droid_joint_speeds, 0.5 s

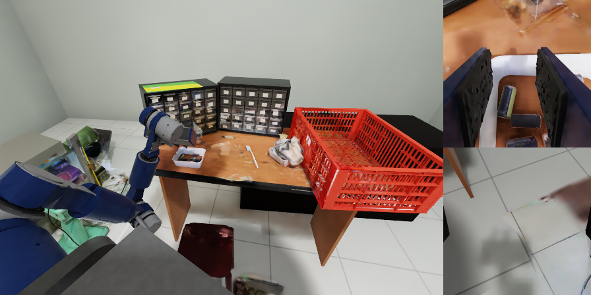R joints -103 79 102 -102 23 44 -12, 567 -391 -266, 74 0 -68, -1 -100 -1, 86. L joints -119 -80 104 -131 14 120 -25, 556 517 74, 62 33 -71, 43 -90 -4, 27. Torso joints 323. Base. Head 33 34. Camera 101 28 487, 70 46 -55, 55 -84 0

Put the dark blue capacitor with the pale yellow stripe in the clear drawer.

[0.00, 0.00, 0.00, 0.00, 0.00, 0.00, 0.00, 0.00, 0.07, 0.00, 0.00, -0.02, 0.01, -0.07, 0.00, 0.70, 0.000, 0.000, 0.000, 0.000, 0.00, 0.00]
